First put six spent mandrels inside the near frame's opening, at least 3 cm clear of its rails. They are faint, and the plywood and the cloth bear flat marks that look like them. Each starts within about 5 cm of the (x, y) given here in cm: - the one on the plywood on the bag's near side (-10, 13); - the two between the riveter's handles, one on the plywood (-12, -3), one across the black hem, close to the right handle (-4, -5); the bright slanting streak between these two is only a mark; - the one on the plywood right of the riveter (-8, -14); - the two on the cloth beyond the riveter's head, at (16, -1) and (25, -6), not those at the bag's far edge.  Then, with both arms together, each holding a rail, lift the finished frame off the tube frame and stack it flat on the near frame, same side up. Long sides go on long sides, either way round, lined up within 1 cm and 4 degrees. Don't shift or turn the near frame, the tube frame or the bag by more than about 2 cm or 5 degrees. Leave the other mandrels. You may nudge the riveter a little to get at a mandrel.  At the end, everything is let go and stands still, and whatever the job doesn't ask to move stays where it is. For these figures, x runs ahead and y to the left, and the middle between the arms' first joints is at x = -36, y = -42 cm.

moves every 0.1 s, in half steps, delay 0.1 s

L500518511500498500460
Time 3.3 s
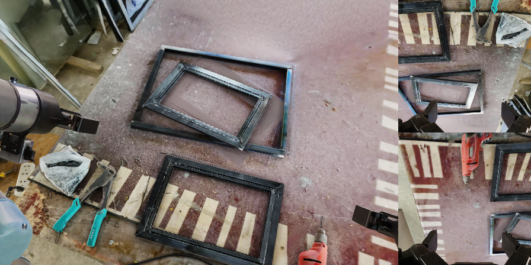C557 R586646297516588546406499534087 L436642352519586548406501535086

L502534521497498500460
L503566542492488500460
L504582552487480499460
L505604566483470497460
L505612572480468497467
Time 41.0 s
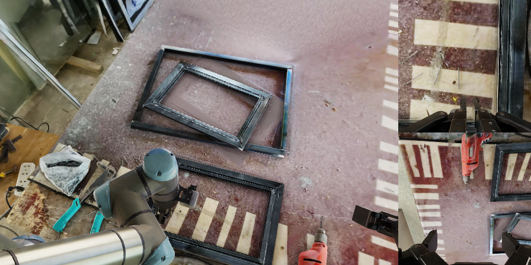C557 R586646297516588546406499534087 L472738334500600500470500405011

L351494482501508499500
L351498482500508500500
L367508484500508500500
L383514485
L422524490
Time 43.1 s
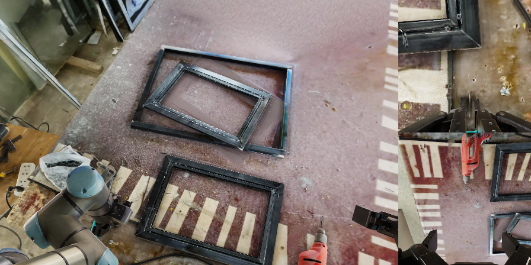C557 R586646297516588546406499534087 L434750330500600500464500407011

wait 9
L500502500
hold
hold
hold
hold
hold
L500500500500502500488
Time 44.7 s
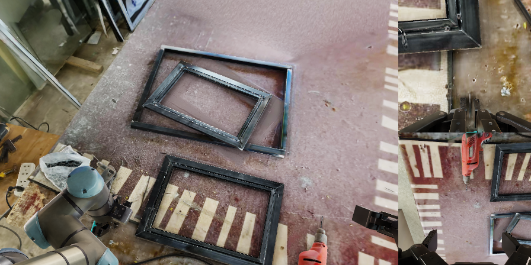C557 R586646297516588546406499534087 L434750329500600500464500407011

L500500500500502500488
L500500500500500500490
hold
hold
hold
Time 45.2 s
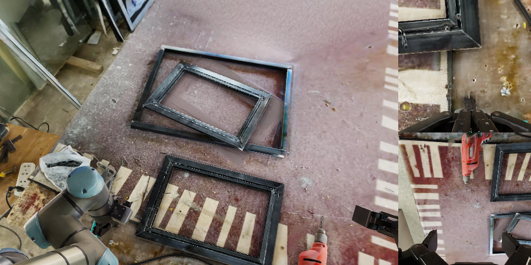C557 R586646297516588546406499534087 L434750329500600500464500407001

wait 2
L500486500
L500474500
L501456501
L501450501
L503464503
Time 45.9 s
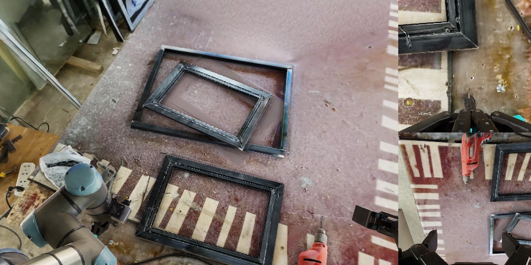C557 R586646297516588546406499534087 L434744329500600500464500407001

L503484503
hold
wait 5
L517488500500504500499
L534478503
L571474505500518500499
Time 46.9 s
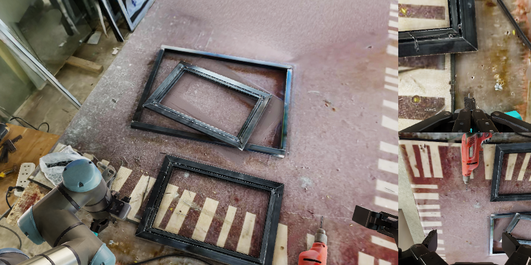C557 R586646297516588546406499534087 L437740330500600500462500407001

L593480505500530500499
L622488505500546500499
L632494506500548500499
L640500509500550500499
L639500508499550501499
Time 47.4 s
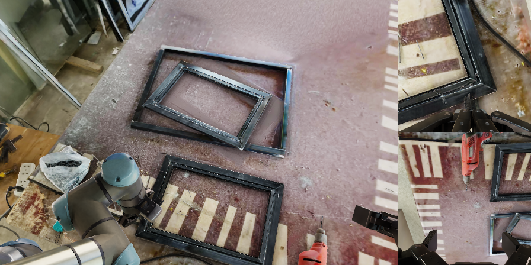C557 R586646297516588546406499534087 L463737331500600500435500424000

L637508506499550501499
L637512506500550500499
L617532507500544500499
L600546507500540500499
L561556504500524500499
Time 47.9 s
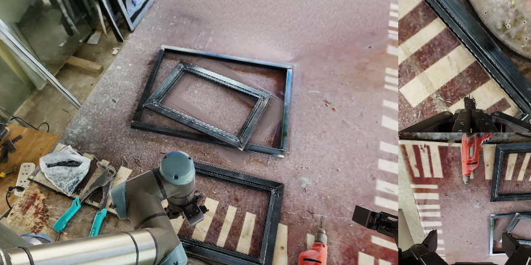C557 R586646297516588546406499534087 L492742333500600500412500452000

L535550501500510500499
L508532500500500500514
L501518499500500503507
L499504499500500500506
L497504497500500500494
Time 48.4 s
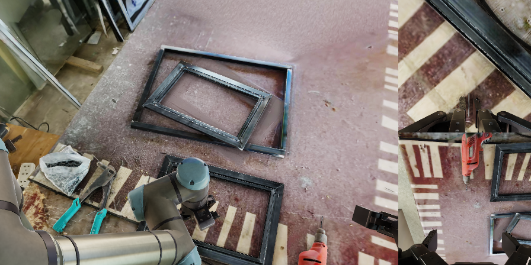C557 R586646297516588546406499534087 L497749334500600500410500456007

L499500499
hold
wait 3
L487482501500502503500
L475462503500506503500
L441444509500518500500
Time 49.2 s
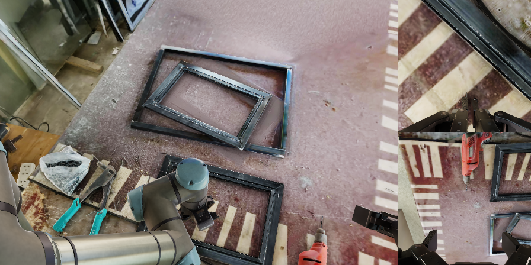C557 R586646297516588546406499534087 L494746333499600500410499457007

L415442512500528497500
L378458512500536500500
L364474515500538500500
L352492516500540500500
L352496516500542500500
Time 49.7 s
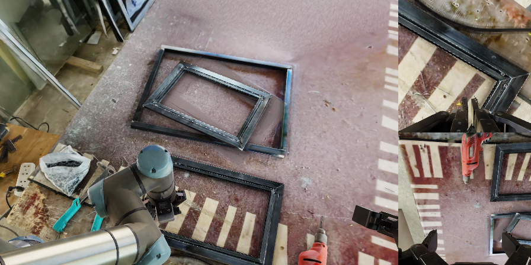C557 R586646297516588546406499534087 L468737337500600500401500483007

L352500513500542500500
L352500516500542500500
L352504516500540500500
L353504515500542500500
L370512512500536500500
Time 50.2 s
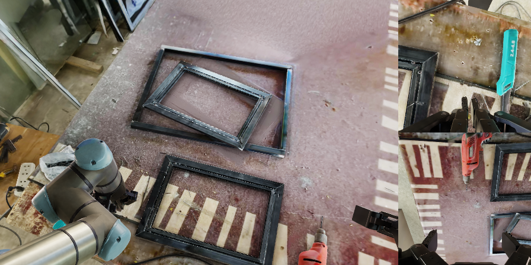C557 R586646297516588546406499534087 L431737341500600500402500520007

L387518512500530500500
L425528507500516500500
L451530504500506500500
L480520500
L492508500
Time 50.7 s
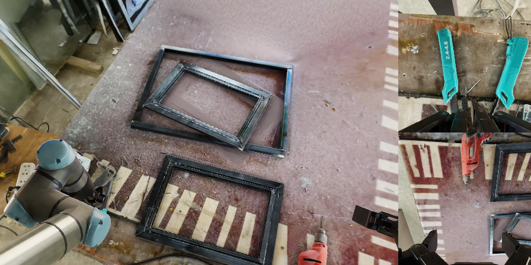C557 R586646297516588546406499534087 L417742342500600500404500529007

hold
hold
L499510499
L499520499
L499526499
L500526500
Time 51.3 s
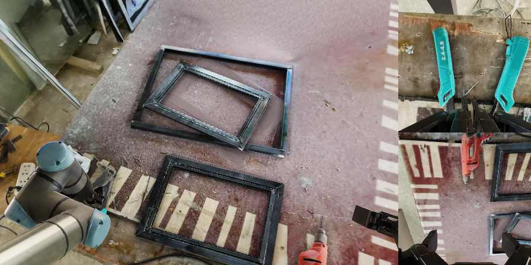C557 R586646297516588546406499534087 L417745342500600500404500529007

L506522497
L510518496
L513512496
L508510497
L506508497
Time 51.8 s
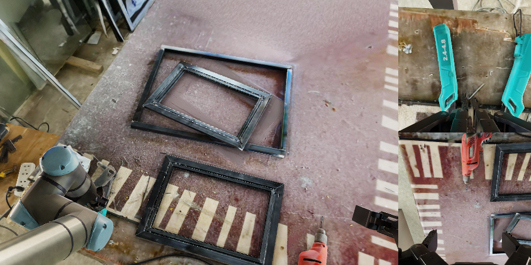C557 R586646297516588546406499534087 L419749341500600500404500529007

L501506499
L501504499
L500504500
hold
hold
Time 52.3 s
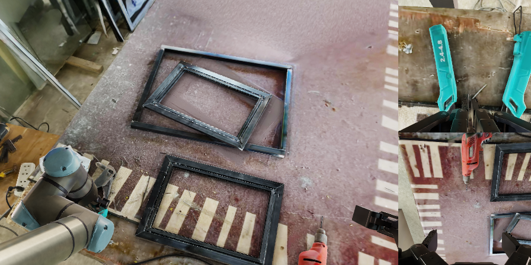C557 R586646297516588546406499534087 L419749341500600500404500529007

hold
hold
hold
L500502500
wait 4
L500500500500500500492
L500500500500500500492
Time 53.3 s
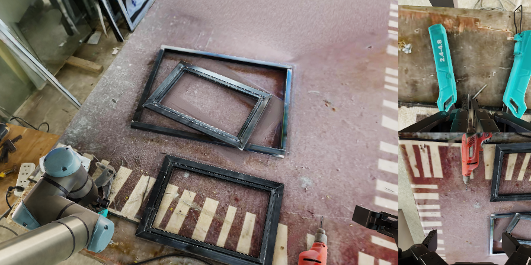C557 R586646297516588546406499534087 L419750341500600500404500529006

L500500500500500500493
hold
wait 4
L500488500
L500476500
L501460501
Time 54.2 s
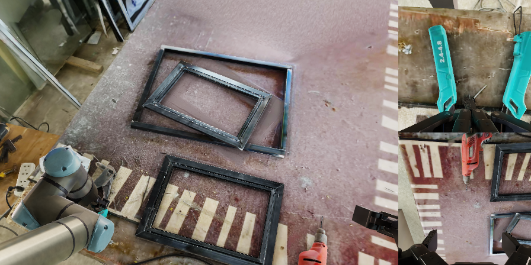C557 R586646297516588546406499534087 L419747341500600500404500529000

L501452501
L501466501
L501484501
hold
hold
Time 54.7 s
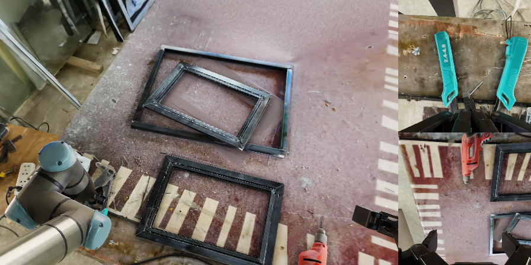C557 R586646297516588546406499534087 L419742341500600500404500529000

L520488503
L540476503
L578472504
L600476504
L629486504
L637492504
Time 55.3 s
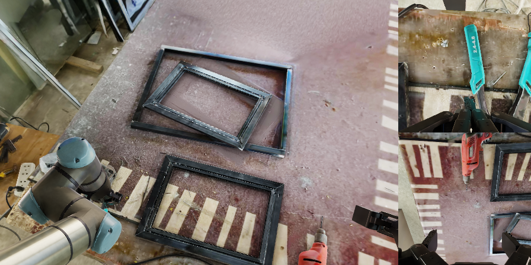C557 R586646297516588546406499534087 L440737342500600500404500529000

L646498504
L646498504
L649500504
L646500504
L646506504
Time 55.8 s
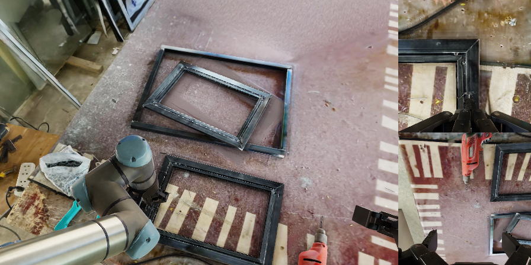C557 R586646297516588546406499534087 L473737342500600500404500529000

L646510504
L627530502
L609544504
L568554503
L542550503
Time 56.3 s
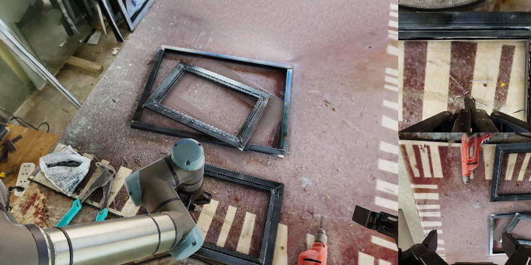C557 R586646297516588546406499534087 L498746343500600500404500529000

L514532500500500500519
L506516500500500500519
L500502500500500500518
L500502500500500500505
hold
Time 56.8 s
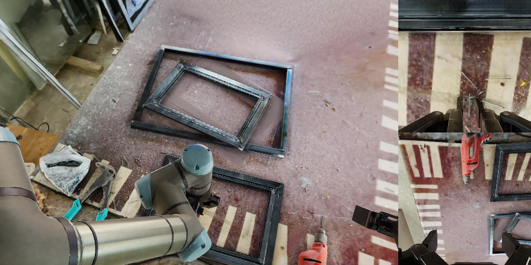C557 R586646297516588546406499534087 L499748343500600500404500529019

hold
R494512517 L496488510
R492522534 L493476518
R482544564494502503470 L490454541500502500500
R478556582490502504470 L490442552
R469574605489504506472 L482440581501504499538
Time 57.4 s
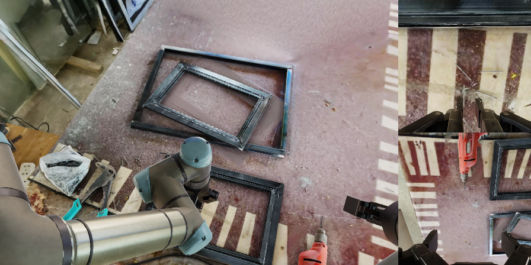C557 R583652307515589543406499535070 L498742349500600500405500530019

R469578610487504504488 L478448596501506499538
R467582616486504506500 L472466613501506499536
R468580618486502506500 L471480618501506501523
R468580618487504507500 L471494620501504501510
R468580618489504506500 L471496620503506500500
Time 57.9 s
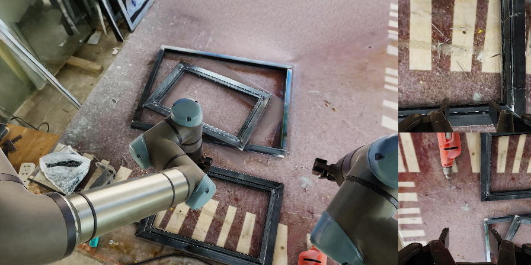C557 R576670333512594533407499537058 L492735373500600501406500534057

R468578618486504506500 L471500620
R467578619487504504500 L469500622501506499500
R467580619486504506500 L469500622
R468580618487504504500 L469500619500506500500
R468580618486504506500 L469500619
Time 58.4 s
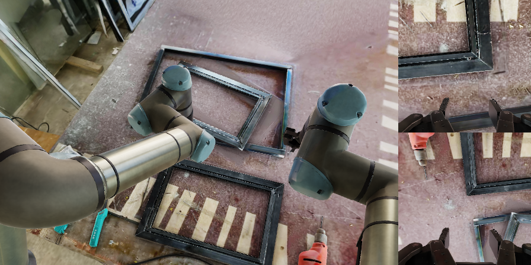C557 R569689360509597523409499541058 L486734401501600502407500538057

R467580616486504506500 L471502620500506500500
R467582616487504507500 L469502622501506499500
R468580618487504504500 L469502619501506499500
R468582618487504504500 L469500619501504499500
R467582619486504506500 L469500619500504500500
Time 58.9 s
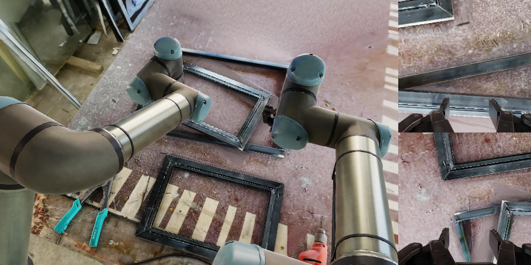C557 R561707388505599512410500544058 L479735428502600503409501542057

R467582616486504506500 L469502622500506500500
R465580615486504506500 L469502619500506500500
R467582613486504506500 L469504616501506499500
R468584612487504507500 L471506609
R472582593489502506500 L475512593501504501500
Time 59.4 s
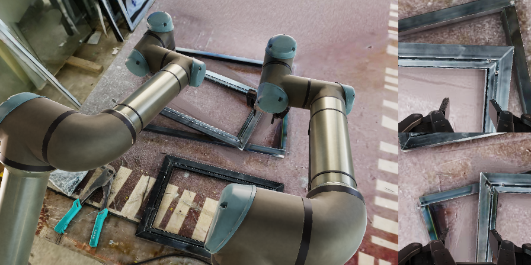C557 R554725414501600501412500547058 L473735455503600503411501546057

R476578575492502503500 L479514578
R486560540 L485514552
R493546518 L487512538
R499524501 L493508516
R499514501 L496504507
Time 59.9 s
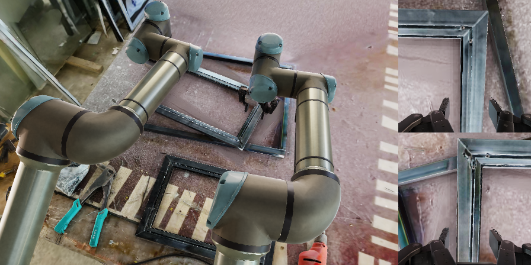C557 R551738424499600498412501547058 L470737468502600504412500547057

R500504500
hold
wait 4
R499510499 L497512503500500497500
R500518497 L496526504
R500530497 L497536503
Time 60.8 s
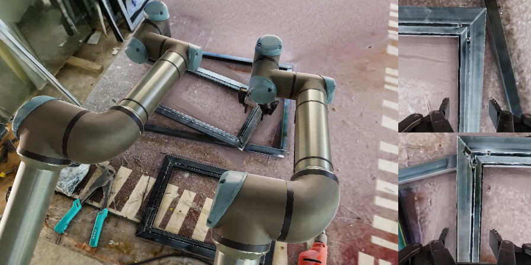C557 R551740424499600498412501547058 L469740468503600504412501547057

R501532499 L499540499
R500532500 L500534497
R500526500 L500530497
R501520499 L501522499
R500514497 L501518499
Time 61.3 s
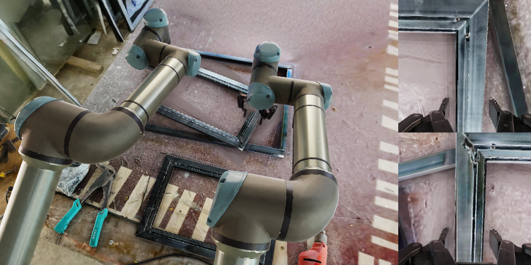C557 R551745424499600498412501547058 L469745468503600504412501547057

R500508497500502500460 L501512499499502501460
R500504500500502500460 L501506499500502500460
R500500500500502500460 L500506497500502500460
R501500501500500500460 L501504499500500500460
R500500500500500500460 L500502497499500501460
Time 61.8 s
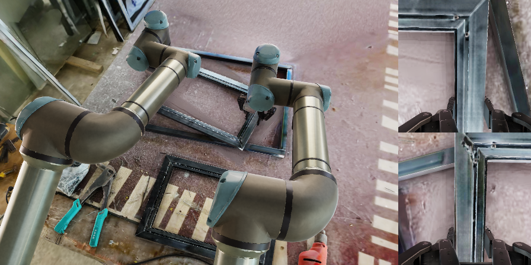C557 R551746424499600498412501548042 L469746468503600504412501548041

R500500500500500500460 L500502497499500501460
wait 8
R500490500 L501492499
R500480500 L501482499
R500462500504500499490 L501464499503500497490
R501448504508500497490 L503448503507500496490
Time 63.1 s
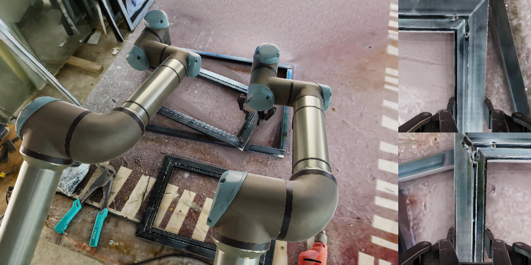C557 R551743424500600498412501548042 L469743468503600504412500548041

R500446503510500496490 L501444501510500496490
R500450503508500497490 L499448501508500497490
R499468501 L499466501506500497490
R499482501 L501482501
R500496500 L501496501
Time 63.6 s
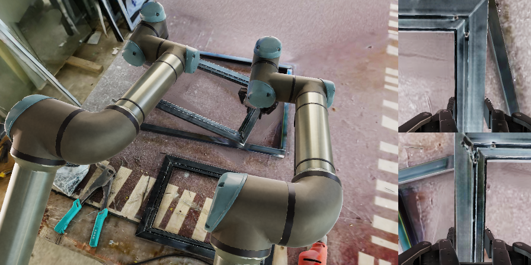C557 R551736424502600503412500548042 L469736468505599509412500548041

R500496500 L500496500
R499496501 L500494500
R499496501 L500494500
R499496501 L500494500
R499496501 L500494500
R499496501 L500496500
R500496500
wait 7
R500500489 L500500486
R500500475500498500490 L498500470
